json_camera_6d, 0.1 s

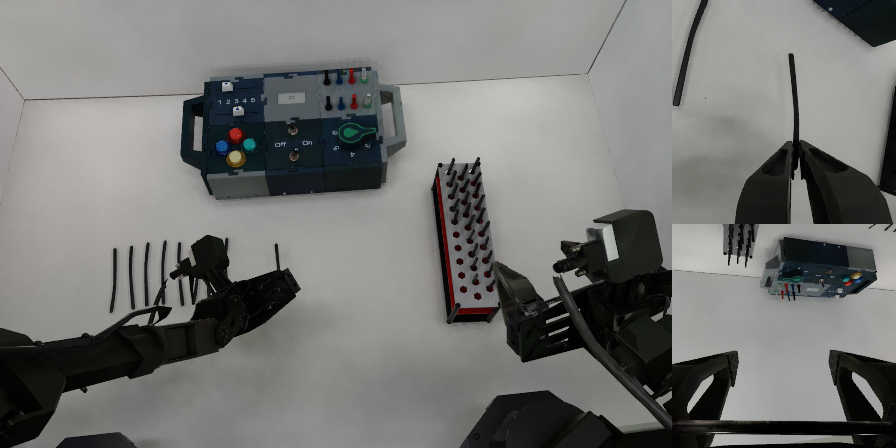R 200 39 582, -28 -44 85, -95 27 -18, 71. L -95 102 887, 30 -16 94, 82 -47 -34, 3. Camera 931, -2 -43 -90
{"right": {"position": [0.200, 0.039, 0.582], "rotation": [0.154, 0.856, 0.493, -0.946, 0.272, -0.176], "gripper": 0.071}, "left": {"position": [-0.095, 0.102, 0.887], "rotation": [-0.496, -0.868, 0.014, 0.816, -0.471, -0.335], "gripper": 0.003}}

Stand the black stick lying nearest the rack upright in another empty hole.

{"right": {"position": [0.200, 0.039, 0.582], "rotation": [0.154, 0.856, 0.493, -0.946, 0.272, -0.177], "gripper": 0.071}, "left": {"position": [-0.064, 0.092, 0.874], "rotation": [-0.600, -0.782, 0.168, 0.704, -0.616, -0.353], "gripper": 0.000}}
